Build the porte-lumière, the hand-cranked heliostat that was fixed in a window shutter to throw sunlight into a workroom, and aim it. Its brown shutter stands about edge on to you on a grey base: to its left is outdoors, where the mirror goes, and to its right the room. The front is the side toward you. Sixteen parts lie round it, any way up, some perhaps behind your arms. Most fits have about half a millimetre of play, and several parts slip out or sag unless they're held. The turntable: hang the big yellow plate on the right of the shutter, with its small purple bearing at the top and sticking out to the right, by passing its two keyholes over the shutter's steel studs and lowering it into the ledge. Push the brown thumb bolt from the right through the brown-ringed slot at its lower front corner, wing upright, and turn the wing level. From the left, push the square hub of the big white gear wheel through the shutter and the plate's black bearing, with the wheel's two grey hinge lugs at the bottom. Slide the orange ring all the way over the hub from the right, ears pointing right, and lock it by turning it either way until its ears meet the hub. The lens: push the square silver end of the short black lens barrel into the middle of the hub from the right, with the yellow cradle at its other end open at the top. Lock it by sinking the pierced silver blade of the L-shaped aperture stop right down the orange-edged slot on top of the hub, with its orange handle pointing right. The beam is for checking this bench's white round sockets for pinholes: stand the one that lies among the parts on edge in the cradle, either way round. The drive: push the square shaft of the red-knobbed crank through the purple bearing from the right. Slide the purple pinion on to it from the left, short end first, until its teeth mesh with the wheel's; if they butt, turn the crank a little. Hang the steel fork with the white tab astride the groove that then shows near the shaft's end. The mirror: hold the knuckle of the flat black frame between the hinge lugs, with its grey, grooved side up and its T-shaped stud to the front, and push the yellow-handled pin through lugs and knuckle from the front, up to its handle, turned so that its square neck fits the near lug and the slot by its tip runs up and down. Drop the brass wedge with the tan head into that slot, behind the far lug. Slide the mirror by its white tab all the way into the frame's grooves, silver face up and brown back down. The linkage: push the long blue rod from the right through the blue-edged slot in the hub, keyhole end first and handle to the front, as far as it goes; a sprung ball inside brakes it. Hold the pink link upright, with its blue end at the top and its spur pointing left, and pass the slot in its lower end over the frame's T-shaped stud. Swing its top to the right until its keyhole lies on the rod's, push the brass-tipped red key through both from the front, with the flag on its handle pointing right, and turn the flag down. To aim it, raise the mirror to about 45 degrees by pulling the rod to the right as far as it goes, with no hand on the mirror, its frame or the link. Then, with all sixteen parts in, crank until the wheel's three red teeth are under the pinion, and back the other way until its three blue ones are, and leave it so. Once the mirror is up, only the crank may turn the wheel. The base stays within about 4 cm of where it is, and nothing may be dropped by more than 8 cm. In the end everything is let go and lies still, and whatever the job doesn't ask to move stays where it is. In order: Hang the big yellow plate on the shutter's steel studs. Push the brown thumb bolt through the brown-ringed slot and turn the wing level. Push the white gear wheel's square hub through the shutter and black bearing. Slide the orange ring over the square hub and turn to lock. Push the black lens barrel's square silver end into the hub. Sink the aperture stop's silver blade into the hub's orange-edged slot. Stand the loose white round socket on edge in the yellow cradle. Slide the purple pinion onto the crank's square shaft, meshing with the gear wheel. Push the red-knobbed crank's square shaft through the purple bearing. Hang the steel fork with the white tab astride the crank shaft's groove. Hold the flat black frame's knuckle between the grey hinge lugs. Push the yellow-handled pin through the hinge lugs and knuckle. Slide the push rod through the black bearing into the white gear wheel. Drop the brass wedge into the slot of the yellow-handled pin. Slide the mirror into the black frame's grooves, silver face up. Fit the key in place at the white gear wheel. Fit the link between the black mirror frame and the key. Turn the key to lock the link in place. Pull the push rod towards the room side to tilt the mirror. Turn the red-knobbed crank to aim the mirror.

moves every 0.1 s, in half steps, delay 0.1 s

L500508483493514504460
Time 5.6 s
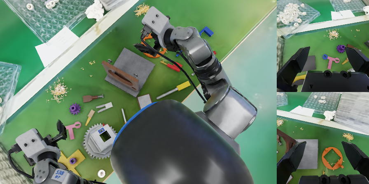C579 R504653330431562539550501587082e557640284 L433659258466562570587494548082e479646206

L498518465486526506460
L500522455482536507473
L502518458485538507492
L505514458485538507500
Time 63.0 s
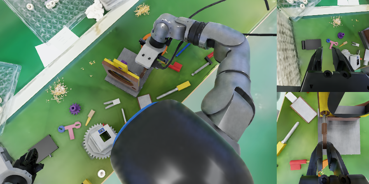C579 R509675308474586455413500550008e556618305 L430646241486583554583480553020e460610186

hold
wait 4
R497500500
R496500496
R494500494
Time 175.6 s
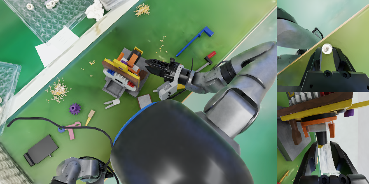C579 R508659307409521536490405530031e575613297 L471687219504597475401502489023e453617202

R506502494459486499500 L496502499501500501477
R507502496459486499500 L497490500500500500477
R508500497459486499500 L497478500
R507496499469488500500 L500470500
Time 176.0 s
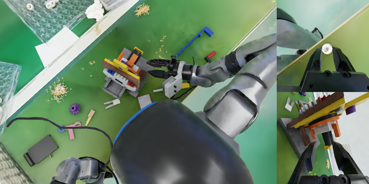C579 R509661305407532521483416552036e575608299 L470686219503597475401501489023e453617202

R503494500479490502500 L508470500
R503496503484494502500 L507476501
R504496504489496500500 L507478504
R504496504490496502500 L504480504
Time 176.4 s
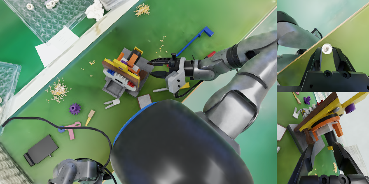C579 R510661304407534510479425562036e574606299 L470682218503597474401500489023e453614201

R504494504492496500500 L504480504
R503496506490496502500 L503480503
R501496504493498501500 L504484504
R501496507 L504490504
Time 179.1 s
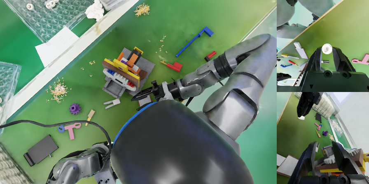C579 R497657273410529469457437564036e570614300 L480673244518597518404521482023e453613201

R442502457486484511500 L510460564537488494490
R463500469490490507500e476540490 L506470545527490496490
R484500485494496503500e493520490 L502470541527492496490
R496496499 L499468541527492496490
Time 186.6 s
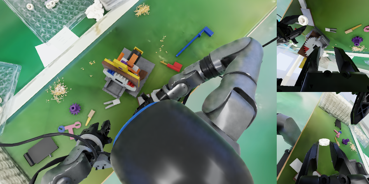C579 R500665261431542441427457554023e565619301 L475654262516581556408532480032e454606196

R558518509495490470490 L431540519475506520500
R558520515498490470490 L430538523476508521500
R557518519498490470490 L424542521476508521500
R558518526501490470490 L420542522475508523500
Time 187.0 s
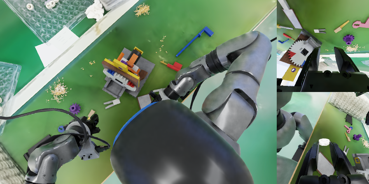C579 R510668263444551435418471549023e567614303 L465660266511589544404521481032e451611206

R560520531503492469490 L422538522478508523500
R560520539504492467490 L425536516478506523500
R564520549508494466490 L424534512479504521500
R553516546508496472490 L435524512483502520500
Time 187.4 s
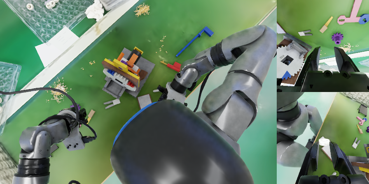C579 R520671269458562434411485542023e568609304 L454667271504595532402509484032e449614216

R551514550510498470490 L453520508490500516500
R550512560511498469490 L472518506496500510500
R549510562512500470490 L480514509499500507500
R544508566514502472490 L486506509500500506500
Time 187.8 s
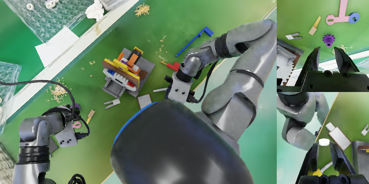C579 R528673278472573437408497538023e568604304 L448672271499597526401503484032e450614221

R545504572517502472490 L489500506
R543504576517504472490 L492496506
R538498579518506473490 L492494506
R532492585520510474490 L493494504
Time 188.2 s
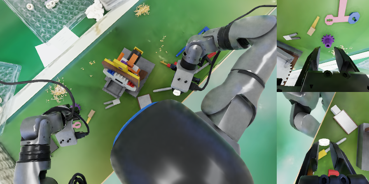C579 R535674289485581444407508537023e568601305 L448673271498597526401502484032e450615222

R529488590521512476490 L493494504
R519484592521514479490 L493494504
R511478595522516480490 L494496506
R507472596521518481490 L497496503
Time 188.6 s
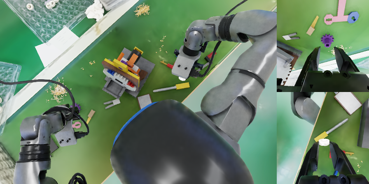C579 R539672302495588453411517541023e567599305 L447673272497597526401501484032e450615222

R492468593521520487490
R480464589520520491490
R470462585520520494490e487508507
R455462571517518500490e483510509
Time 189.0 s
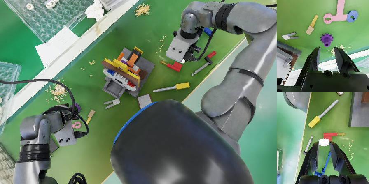C579 R538668315500593462416520550023e564598307 L447672272497597526401501484032e450615222

R438462563517516508490
R431460556516512510490
R427466540513508513490
R425470528510504515490
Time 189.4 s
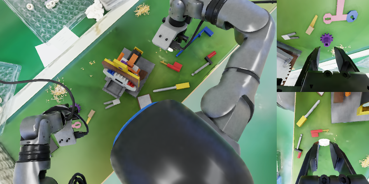C579 R527663323495595468418514555023e560600308 L447672272497596526401501484032e450615222

R425474519509502517490
R448478519507504513490
R456480513507502510490
R458482509507500510490
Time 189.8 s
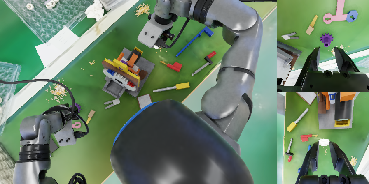C579 R516661324489595470416508554023e555602310 L447672272497596526401501484032e450615222

R456482505506498511490
R460482506506500511490
R466482509506500511490
R473484510504502510490
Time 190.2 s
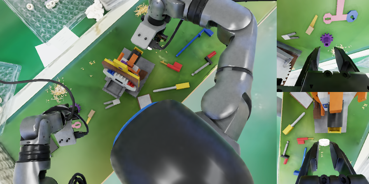C579 R510660322487595471415505552023e553602310 L447672272497596526401501484032e450615222

R477486509504502507490
R477488506504502507490
R479490504504502507490
R479490502504502507490
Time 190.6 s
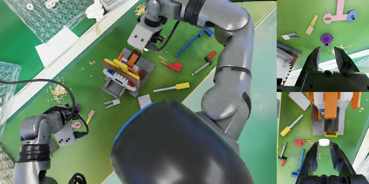C579 R508660321486595471414503551023e551603311 L447672272496596526401501484032e450615222

R480490503504502507490
R485490507506502506490
R489488511506504506490
R492488514504504504490
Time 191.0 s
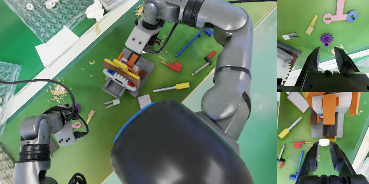C579 R506661320485595471414502551023e551603311 L447672272496596526401501484032e450615222

R492488514504504504490
R492488514504504504490
R492488514504504504490
R493490513
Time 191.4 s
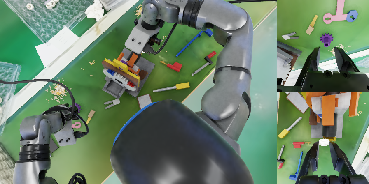C579 R505661320485595471414502551023e551603311 L447672272496596526401501484032e450615222

R496492510
R497494506
hold
hold
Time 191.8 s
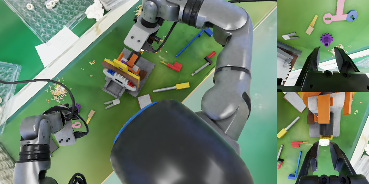C579 R505659321483595473415500552023e551603311 L447672272496596526401501484032e450615222

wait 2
R499500499501500504490
R497500497504500507490
R496502493507500510490
R494504489507498507490
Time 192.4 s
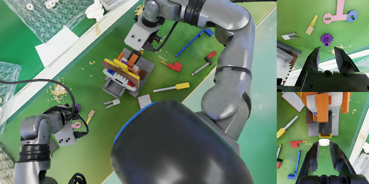C579 R505659322480595475415496553023e552602311 L447672272496596526401501484032e450615222

R496504490507498507490
R496504490509498508490
R496504490507500510490
R493504490507500510490
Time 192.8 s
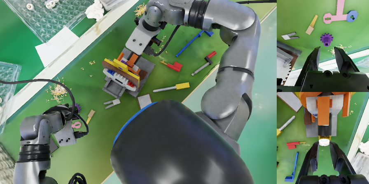C579 R504659321476595480415489552023e554602310 L447672272496596526401501484032e450615222

R493504490506500508490
R494504492507498507490
R496506493506498506490
R497508494
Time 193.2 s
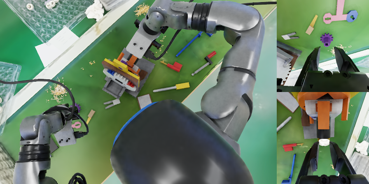C579 R503660320471594484416483552023e556601310 L447672272496596526401501484032e450615222

R500510497
R500510497
R501512496
R501512496
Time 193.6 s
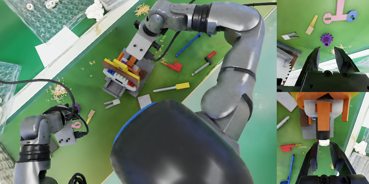C579 R502660320470594485416481551023e556602310 L447672272496596526401501484032e450615222

R501514496
R501514496
R501516496
R503516497
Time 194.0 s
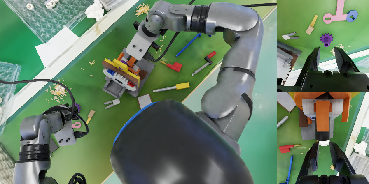C579 R501661320469594486416480551023e556602310 L447672272496596526401501484032e450615222

R504514496
R506512494
R506512494
R506512494
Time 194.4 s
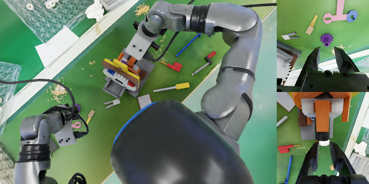C579 R501661320469594486416480551023e556602310 L447672272496596526401501484032e450615222

R506512494
R506512494
R506512494
R506512494
R500500500500500500490
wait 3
R501500499
R504498499
R506496497
R506494497499500501490
R506496494
R507496493497498503490
R506500494
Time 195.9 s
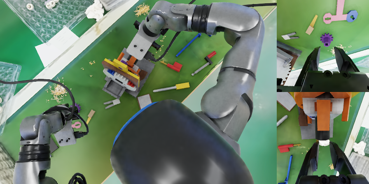C579 R502661320468594486416479550023e556602310 L447672272496596526401501484032e450615222

R503504497
R499504499
R499506499
R500508497
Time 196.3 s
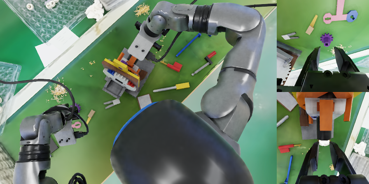C579 R502661320467593485416479550023e557602309 L447672272496596526401501484032e450615222

R500508497
R500508497
R500510497
R501508499
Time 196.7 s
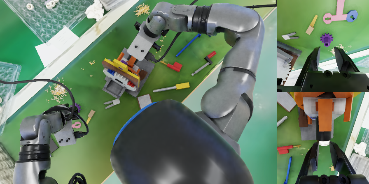C579 R502662320467593485416478550023e557603309 L447672272496596526401501484032e450615222

R503506497
R504504496
R503504494
R504504496
R503504497
R503504497
R503502497
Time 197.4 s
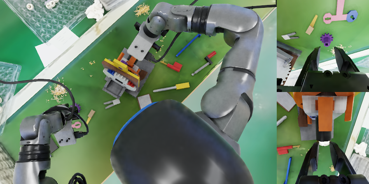C579 R502663320467593485416478550023e556603309 L447672272496596526401501484032e450615222

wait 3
R500500500499500499514
R500500500499500499508
R500500500500500500505
hold
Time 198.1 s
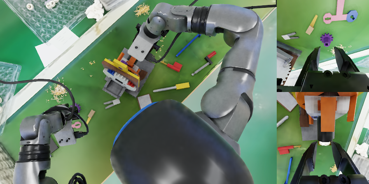C579 R502663320468593484416480550031e556603309 L447672272496596526401501484032e450615222

hold
hold
hold
R504482504 L499510504
R510466507 L499520507500502500500
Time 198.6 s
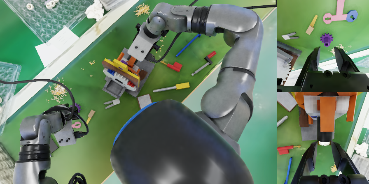C579 R502663320468593485416479550030e557603309 L447672272497596526401501484032e450615222

R523466511499504499500 L497528509
R528472511496506501500 L496534504
R545488511494510500500 L496532501
R560506511491514497500 L494528500
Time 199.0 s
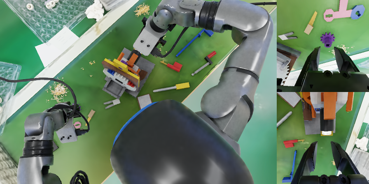C579 R508659323470594486417481553030e560599308 L447676274497596527401501485032e451616224

R564512512490514496500 L497524500
R562516508490514499518 L499520499
R569520504487514499518 L500518497e499494504
R575526498486514500509 L500516497e499492504
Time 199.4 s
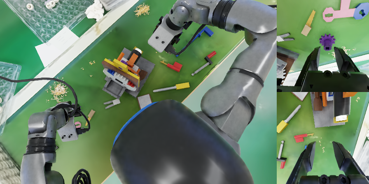C579 R520662324472594483421487560042e565597306 L446679275496596527401500485032e451617225

R547516498490510502500 L501514496
R548516497493510501500 L503512494
R559520494492512500500 L504508499
R579528494489516497500 L503508500
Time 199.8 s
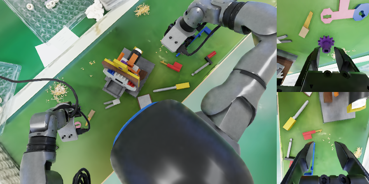C579 R530665323471593480425491565047e568596304 L446681275496596527401499485032e451617226

R551518497493510499500 L503508497
R552516498496512499500 L501506496
R566520495497514497500 L501506496
R585526494496518493500 L501506496e497488503
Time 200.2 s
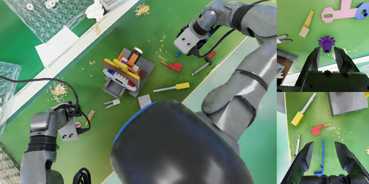C579 R540669322470593478429494570047e570597303 L446681275496596527401500485032e451617226

R555516498499512496500 L501506496e497488503
R558512501500512494500 L503504497500500500468
R572516498500514492500 L500504497500500500468
R590520496501516487500 L500500500500500500483
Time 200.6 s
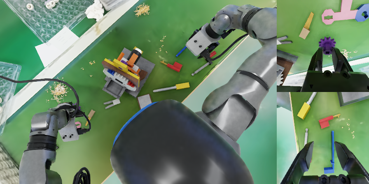C579 R551672321471593479434496575047e572597302 L446682275496596527401500486018e451616227

R564512498501512490500 L500500500500500500483
R561510498501510490500 L500500500500500500483
R565510497503510489500
R571510497503510486500
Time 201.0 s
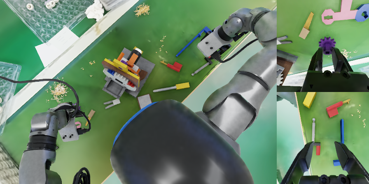C579 R561674321474595482438498579047e573598301 L446682275496596527401500485018e451615227

R552516495501508490500 L500488500
R537524494500506492500 L500476500
R527520493499504493500 L501470501
R528508494498502490500 L504470504
